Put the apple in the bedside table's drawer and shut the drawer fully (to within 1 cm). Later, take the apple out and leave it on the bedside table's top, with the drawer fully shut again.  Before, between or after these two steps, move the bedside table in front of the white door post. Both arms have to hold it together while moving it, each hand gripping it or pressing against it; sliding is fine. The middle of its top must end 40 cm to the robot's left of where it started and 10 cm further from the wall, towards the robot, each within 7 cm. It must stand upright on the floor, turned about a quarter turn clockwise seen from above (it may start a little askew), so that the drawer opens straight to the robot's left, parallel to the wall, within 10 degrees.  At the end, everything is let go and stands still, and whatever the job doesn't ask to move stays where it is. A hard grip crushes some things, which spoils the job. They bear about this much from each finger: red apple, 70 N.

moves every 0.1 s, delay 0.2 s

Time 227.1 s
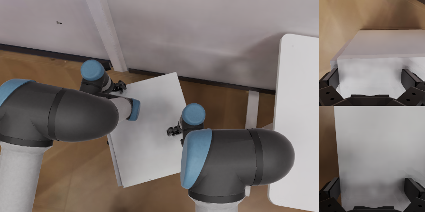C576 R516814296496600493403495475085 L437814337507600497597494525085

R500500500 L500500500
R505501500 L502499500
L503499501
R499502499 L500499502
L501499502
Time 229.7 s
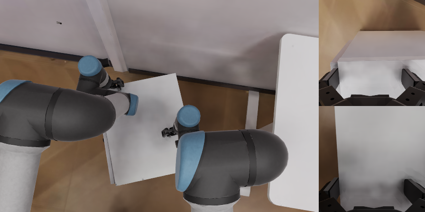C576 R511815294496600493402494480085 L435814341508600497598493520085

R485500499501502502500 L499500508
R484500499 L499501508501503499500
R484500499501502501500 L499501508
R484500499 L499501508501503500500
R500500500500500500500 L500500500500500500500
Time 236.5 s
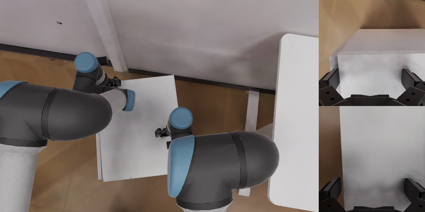C576 R504814293494600493401493487085 L432814343507600496599493512085

R499502499 L500502500
R498502499 L501502500
R497501499 L501501500
R497501499
R497501499 L502501500
R496501499 L502501500
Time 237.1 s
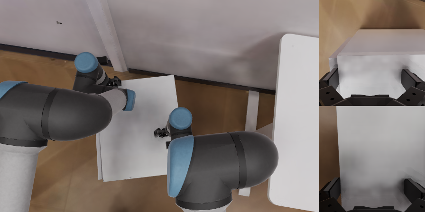C576 R503814293494600494401493488085 L432814343507600496599493512085

R495501499 L502501501
R493500499 L502500502500501500500
R491500499499500501500 L502500503
R489500499499501501500 L501500504500502500500
R488499499 L500500505
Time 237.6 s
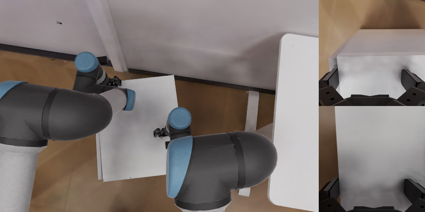C576 R503815293495600493401494488085 L432814343507600495599494511085

R486499499500501501500 L500500506500503499500
R486498499501501501500 L499500507
R485498500501502501500 L499501507501503499500
R485498501501502502500 L499501507
R485498501 L499501506501503500500
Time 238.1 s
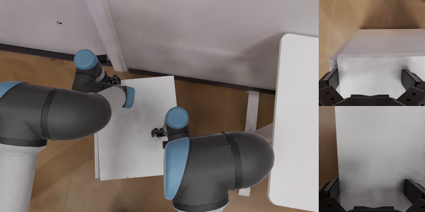C576 R501815292495600493401494492085 L431814345507600495599493508085

R500500500500500500500 L500500500500500500500
R500500500 L500500500
R507500499 L501500500
L502500498
hold
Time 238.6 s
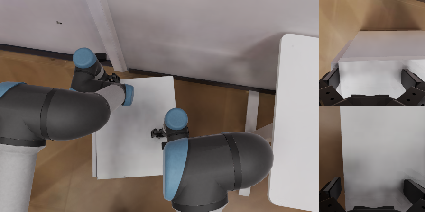C576 R501815291495600493400494493085 L430814346507600496599493508085

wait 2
R497500500 L500500500
R495500499499499501500 L498501500
R495500499 L499501500
R496500499 L501501499
R497499501 L502500499
R496499501 L502500500
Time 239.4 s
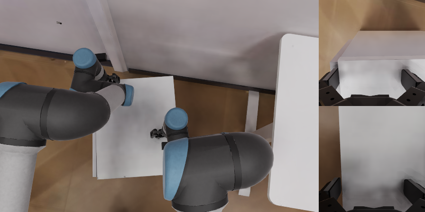C576 R500815291494599492401493492085 L430814347507600496599493507085

R496499501 L502500500
R496499501 L503500500
R495499501 L503500500
R494498501501501501500 L503500501
R492498501 L503500502500501500500
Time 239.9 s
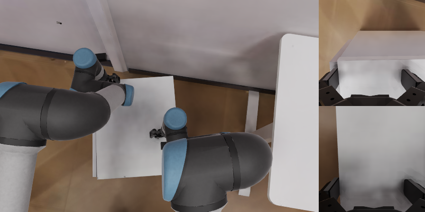C576 R499815291494599492401494492085 L430814347507600496599493508085

R490498501 L503500503
R489498501500501501500 L502500504500502500500
R488497501 L502500505500503500500
R486497502500501501500 L501500506500503499500
R485497502501501501500 L500500506501503499500
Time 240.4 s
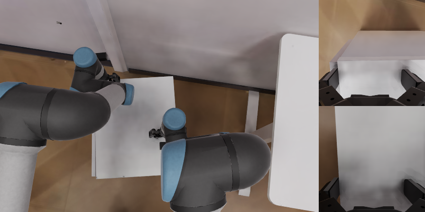C576 R498815291494599492400494495085 L430814348507600495600493506085

R485497503501502501500 L500500506
R485497503 L500500506501502500500
R485497503501501501500 L500501506500502500500
R484497503501501502500 L500501506500503500500
R500500500500500500500 L500500500500500500500
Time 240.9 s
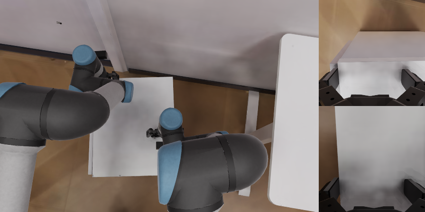C576 R498815290495599491400495498085 L429814350507600496600493503085

R500500500 L500500500500500500500
R504500500 L502499498
L502499498
hold
hold
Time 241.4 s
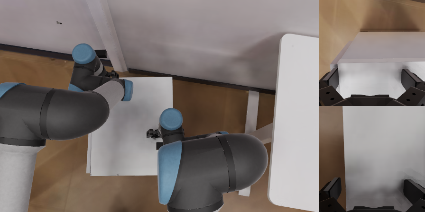C576 R497815290495599491400495498085 L429814351507600496600493502085

hold
R497500502503500502500 L499499500
R495500502506500503500 L498499500
R496500501505500502500 L498500495
R499501498 L499500490
R501502497 L499501486
R501502498 L500500487
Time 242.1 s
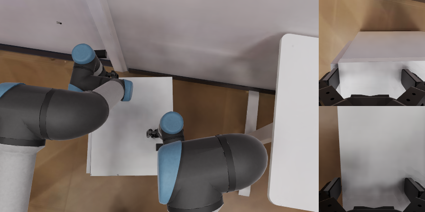C576 R495814291493600496400492497085 L428814349507600496600493502085

R500502498 L501499492
R499502498 L502498497
R498501498 L502498500
R497501498 L502498500
R497501498 L502498500
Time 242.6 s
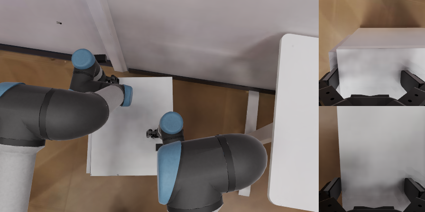C576 R495814291493600496400493498085 L429815346507600495600493502085

R497501499 L502498501
R495500499 L502498501
R494500499 L503498502
R492500500500501501500 L503498503
R490499500 L502498504
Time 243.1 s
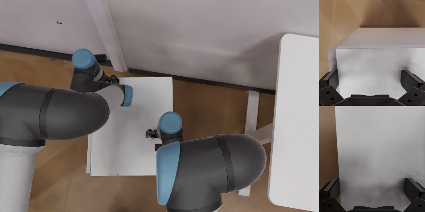C576 R495814291493600496400493498085 L429815346507600495600493502085

R488499500 L502498505500502499500
R487499500500501501500 L501498506
R486498500 L501499507501503499500
R500500500500500500500 L500500500500500500500
R500500500 L500500500
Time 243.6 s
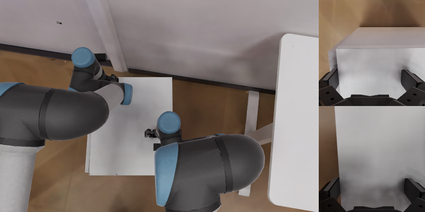C576 R495814290494600496400494500085 L429814347507600495600493500085

R508500500 L502500499
R503500501 L502500500
L500500501
L499500501
hold
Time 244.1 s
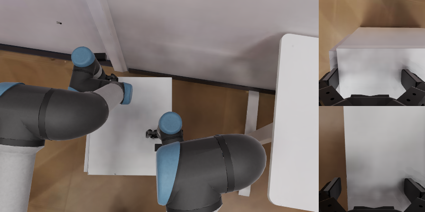C576 R495814290494600496400494500085 L428814347507600495600493501085

hold
R497501500 L499501500500501500500
R495502500 L498501500500502499500
R494502500 L499501500
R496502499 L500501500
R496502499 L501502500
R496502499 L502502500
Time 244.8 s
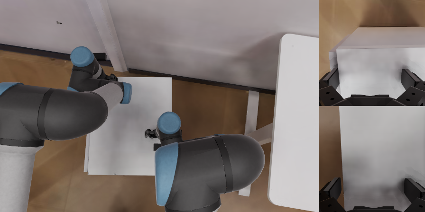C576 R494814291494600496400494500085 L428814347508600494600492499085

R496501499 L502501500
R496501498 L502501500
R496501498499501501500 L503501501
R495500499 L503501502
R492500499 L503501503
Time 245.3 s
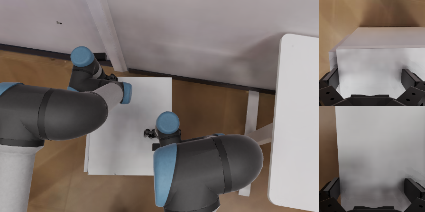C576 R493814291494600496400494500085 L428814347507600494600492499085

R491499499 L503501503501501500500
R489499499500501501500 L502501504501502500500
R488499500 L501501505
R486498500500501501500 L500501506500503500500
R485498501500501501500 L500502506
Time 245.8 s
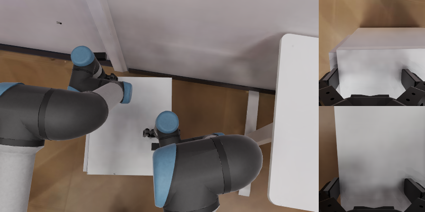C576 R492814291494600495400494503085 L428814348507600495600493498085

R485498501 L500502506501503500500
R485498502501502501500 L499502506
R485498503 L499502506500503499500
R484498503501502501500 L498502506
R484498504 L499502506500503499500
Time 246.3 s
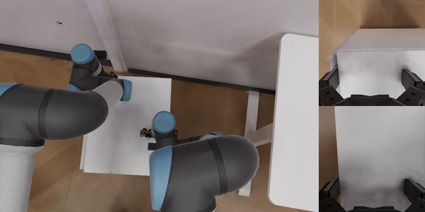C576 R489814290494600495400494506085 L427814351507600495600493495085

R500500500500500500500 L500500500500500500500
R500500500 L500500500
R505499500 L502501498
L502501498
L500501500
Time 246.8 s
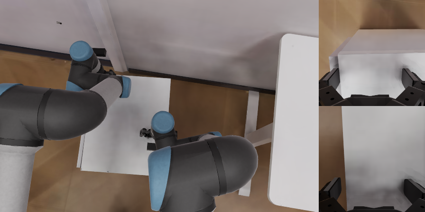C576 R490815290495600494400495506085 L427814352507600495600493494085

L499501500
L498502500
L498502500
L498502500
L498502500
L498502500
L499501499
hold
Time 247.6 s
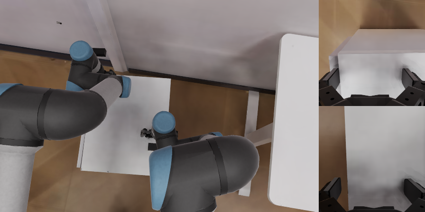C576 R490814290494600494400495506085 L427814352507600494600493493085

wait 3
R496501500500500501500 L498501499
R493503500500500502500 L497501500
R494503500 L497503500
R498503499 L499504500
R499503498 L500504499
R498503497 L501502499
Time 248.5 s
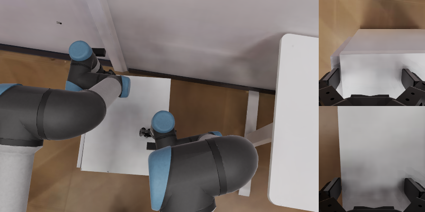C576 R488814291493600495400493506085 L426814352507600494600492494085

R498503497 L502501500
R498503497 L503501500
R497502497 L503501500
R496502498 L503500500
R495501498 L503500501
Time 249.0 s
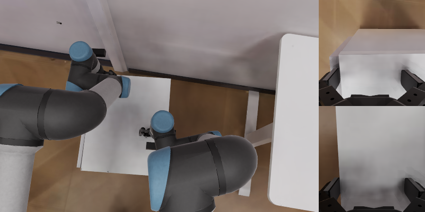C576 R488814291493600495400493506085 L426815352507600494600492494085

R493501498 L503500501
R491500499 L503500502500501500500
R490500499500501501500 L503500503500502500500
R489499500 L502500504
R488499500 L502500505501502500500
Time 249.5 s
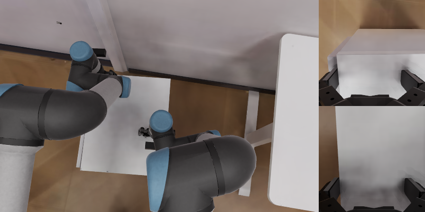C576 R487814291494600494400494507085 L426815352507600494599493493085

R487499500501501501500 L501500505
R487499501 L501500506501503500500
R486499502501502502500 L501499507
R486499502 L501499507500503500500
R486499502501502502500 L501499507
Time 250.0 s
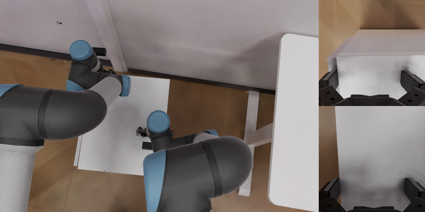C576 R484814291494600495401494510085 L426815354506600494599493490085

R486500502 L501500506500503499500
R500500500500500500500 L500500500500500500500
R500500500 L500500500
R505500499 L501500500
R502501498 L504499498
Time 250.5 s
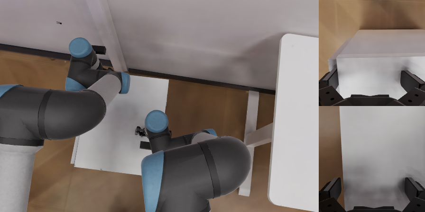C576 R484813291494600495401494512085 L424815356506600494599493488085

L502498502
L502498501
L502498501
R501497499 L500493502500501499500
R501493499 L499487501
R503483500 L496473500500499499500
R506476500 L493462499501497500500
R511470502 L488458496502490502500
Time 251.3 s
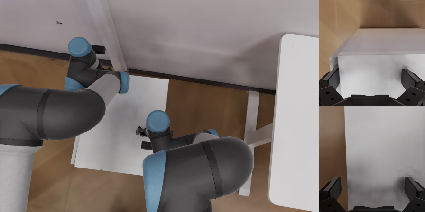C576 R484812291493600495401494511085 L424813355506600493599493488085

R514469504 L486462493503484503500
R511480504 L487473493502484503500
R506491502 L491481496502489502500
L494487498501493501500
L494488499502494501500
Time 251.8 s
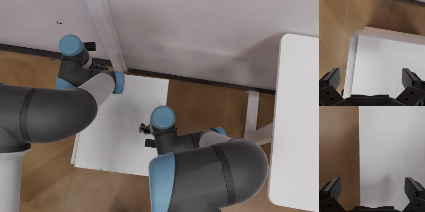C576 R488801292493600495401494511085 L420799352504600496600496506085

L494489499501495501500
L494490499501495501500
L495490500501496501500
L496491500501496501500
L496491500501497501500
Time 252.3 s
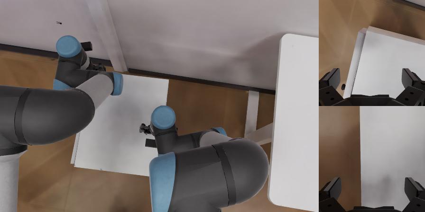C576 R489801292493600495401494511085 L418796350503600497599497514085

L496492500501497501500
L496492501502497501500
L496493501501497501500
L497492501501497500500
L497493501
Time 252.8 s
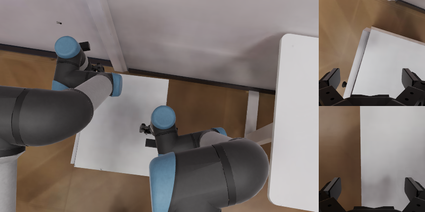C576 R489801292493600495401494511085 L417794349502600499598499518085

L497493501501498500500
L497494501501498501500
L497493501501497501500
L497493501
L498493501
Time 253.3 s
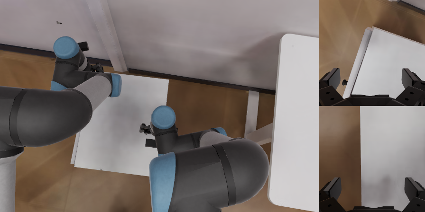C576 R489801292493600495401494511084 L416793349501600499598499521085

L497494501501498500500
L497494502
L497494501501497501500
L497493501
L497493501
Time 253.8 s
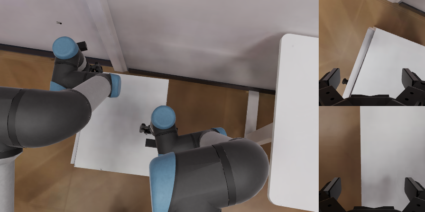C576 R489801292493600495401494511084 L416792348501600499597499524085

L498494502501499500500
L499495501
L499496501
L499496502
L499496502
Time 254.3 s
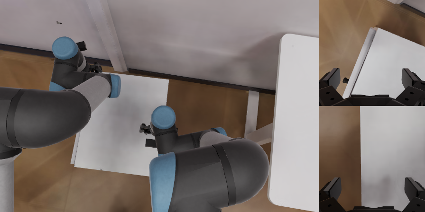C576 R489801292493600495401494511084 L415791348501600499597500525085

L499497502
L499498501
hold
hold
hold
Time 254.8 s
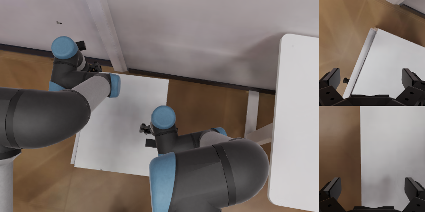C576 R489801292493600495401494511084 L415790349501600500597500526085

hold
R510497513500500501500
R537489547
R575477585
R605466603
R574475567
R569476552
R551482536
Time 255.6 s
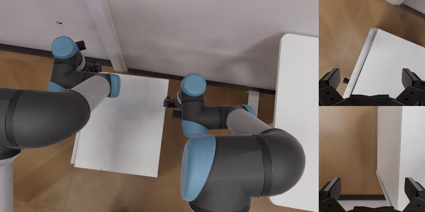C576 R520791322492600495401493511085 L415790349501600500597500526085

R543485530
R510496508
hold
hold
hold
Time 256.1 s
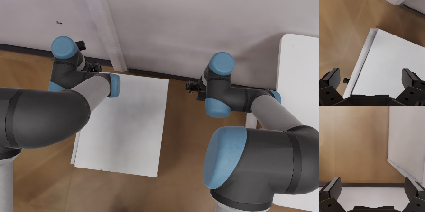C576 R533787331492600495401493511084 L415790349501600500597500526085

hold
L500501499500499500500
L499503496500495500500
L497507492500490500500
L495511486500485500500
L493516481500481500500
L492520476499477500500
L491522473499473500500
L491523470498471500500
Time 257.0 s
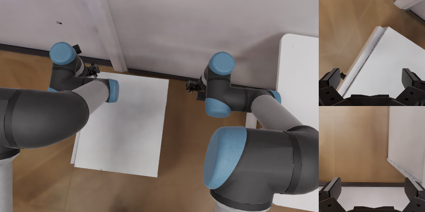C576 R533787331492600495401493511084 L413793344501600501587499549085

L491524467499470500500
L491524466498470500500
L491523466499470500500
L491521467498471500500
L492519467499472500500
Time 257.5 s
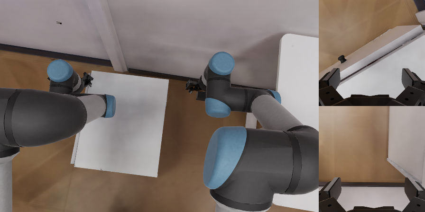C576 R533787331492600495401493511084 L409801332500600501555499583085

L493517469499474500500
L494516472499477500500
L495514476498482500500
L497511481498486500500
L498508486499492500500
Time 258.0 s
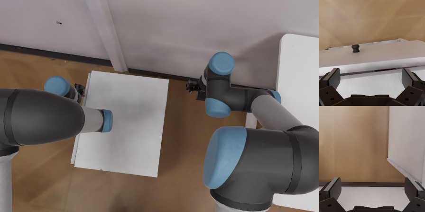C576 R533787331492600495401493511084 L406806321500600501522499598085

L499507491499496500500
L500506493
L500506494
L500505495
L500505495
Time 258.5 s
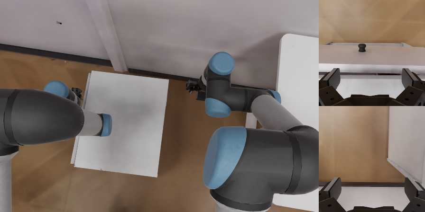C576 R533787331492600495401493511084 L405808318500600501511499599085

L501505495
L501503497
L501502498
hold
hold
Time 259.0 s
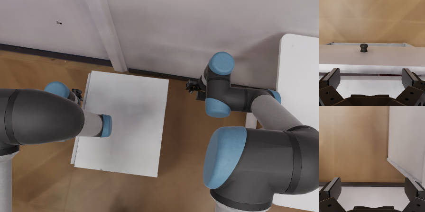C576 R533787331492600495401493511084 L405809317500600500511500599085

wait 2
L500506500
L500512500
L500513501500501500500
L500513501
L500513502
L500513502
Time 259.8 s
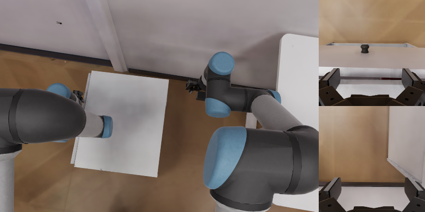C576 R533787331492600495401493511084 L405813317500600499512501599085

L500510502
L500507502
L500505502
L496503502
L492501502
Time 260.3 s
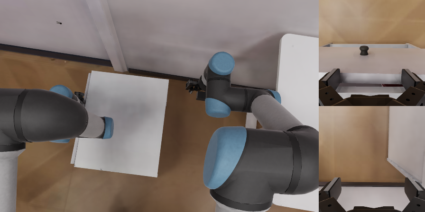C576 R533787331492600495401493511084 L405818317500600500512500599085

L487500503
L484500503
L482500503
L484501502
L484501502
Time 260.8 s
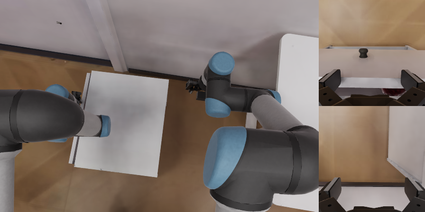C576 R533787331492600495401493511084 L400818318500600500512500599085

L483501502
L481500502
L483500502
L485500502
L487501502
